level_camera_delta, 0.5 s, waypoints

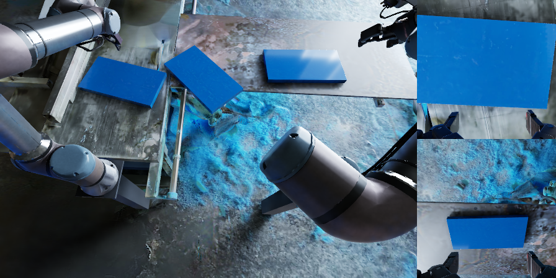R 534 483 558, 1 88 47, -100 -1 3, 87. L -445 736 803, 1 99 12, -98 -1 22, 88. Camera 906, 2 91 41, 100 -2 0

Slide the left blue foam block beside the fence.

L510592570486506502500
